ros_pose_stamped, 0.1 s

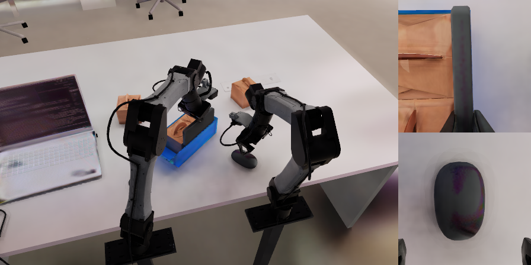R 239 -210 99, 13 10 -99, 58 -81 -1, 93. L 364 -53 155, 19 -28 -94, -81 -59 1, 13. Camera -430 149 938, 67 -17 -73, -25 -97 -1
right_pose: {position: {x: 0.2391, y: -0.2098, z: 0.0989}, orientation: {x: -0.949, y: -0.306, z: -0.077, w: 0.028}}
right_gripper: {position: 0.0931}
left_pose: {position: {x: 0.3645, y: -0.0529, z: 0.1546}, orientation: {x: 0.879, y: -0.445, z: 0.148, w: 0.082}}
left_gripper: {position: 0.0129}

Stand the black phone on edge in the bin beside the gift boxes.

right_gripper: {position: 0.0924}
left_pose: {position: {x: 0.3657, y: -0.0537, z: 0.1508}, orientation: {x: 0.878, y: -0.444, z: 0.156, w: 0.082}}
left_gripper: {position: 0.0000}
